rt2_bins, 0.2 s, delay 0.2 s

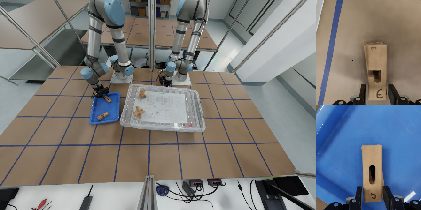R 335 -471 38, 0 0 -100, 72 -69 0, 36. L 217 164 35, 0 0 -100, -97 -25 0, 38. Camera 870 7 819, -49 7 -87, 2 100 6

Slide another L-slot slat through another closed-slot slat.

0 128 129 128 128 128 129 159 128 128 128 128 128 128 142
